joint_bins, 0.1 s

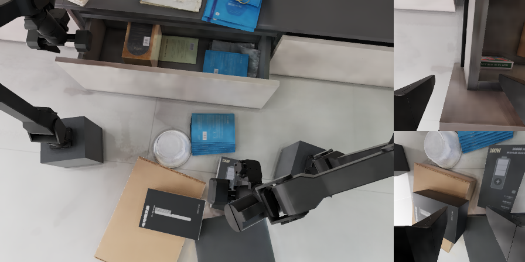R joints 43 79 49 -39 15 115, -102 -124 251, 6 43 -90, 3 -90 -43, 49. L joints 80 95 60 -53 0 0, 288 426 214, 4 1 -100, 7 -100 0, 84. Camera -114 -33 970, 23 2 -97, 11 -99 1

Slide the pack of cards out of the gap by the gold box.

128 128 128 128 128 128 150 131 132 125 133 128 129 254
